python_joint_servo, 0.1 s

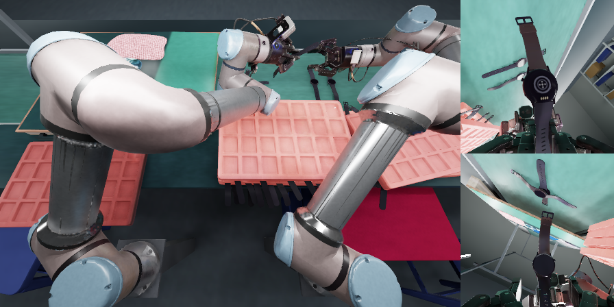R joints 59 -33 44 -23 -29 -193, 734 -326 195, 5 100 -9, -91 1 -41, 59. L joints 50 -43 76 -189 -113 48, 713 -252 227, 39 -84 -38, 82 13 56, 17. Camera 120 0 649, 40 0 -91, -1 -100 0
right.servo_j([1.025, -0.568, 0.760, -0.394, -0.511, -3.377])
right.gripper.move(0.059)
left.servo_j([0.875, -0.745, 1.324, -3.298, -1.969, 0.834])
left.gripper.move(0.017)

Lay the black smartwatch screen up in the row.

right.servo_j([1.044, -0.574, 0.788, -0.392, -0.491, -3.381])
left.servo_j([0.875, -0.745, 1.324, -3.298, -1.970, 0.836])
left.gripper.move(0.000)
